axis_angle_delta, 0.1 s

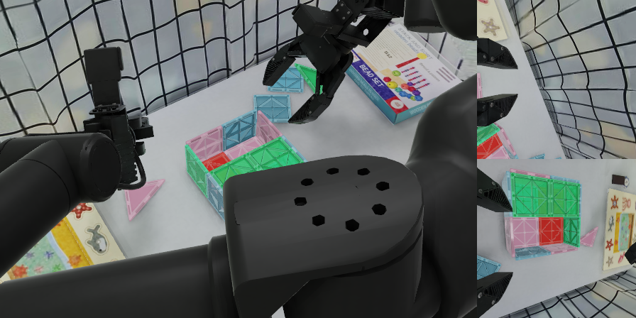R 483 -100 114, 19 58 -79, 98 -10 17, 88. L 542 168 160, 69 -32 -64, -42 -91 0, 40. Camera -108 381 872, 53 -36 -77, -56 -83 0

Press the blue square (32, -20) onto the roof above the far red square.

right position: 0.6 -0.7 -0.1; rotation: 0.29 0.14 -0.95 9.5; gripper: 8.8
left position: 0.0 0.0 0.0; rotation: -0.24 0.62 -0.74 0.1; gripper: 4.0
